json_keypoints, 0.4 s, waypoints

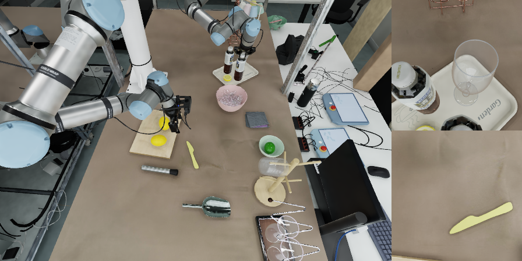R 308 -520 204, 20 -1 -98, -2 -100 0, 88. L 664 94 204, 1 48 -88, 100 -2 0, 35. Camera 442 -1123 1026, -5 58 -82, 100 7 -1
{"right": {"points": [283.7, -518.6, 322.0, 309.1, -465.9, 204.3, 306.6, -573.4, 204.7]}, "left": {"points": [663.0, 36.7, 309.1, 691.5, 93.4, 203.6, 636.6, 94.6, 203.7]}}

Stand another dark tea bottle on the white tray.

{"right": {"points": [283.6, -518.7, 322.0, 309.0, -466.2, 204.2, 306.6, -573.3, 204.7]}, "left": {"points": [661.9, 38.1, 305.7, 703.2, 95.1, 200.5, 622.9, 96.8, 200.6]}}
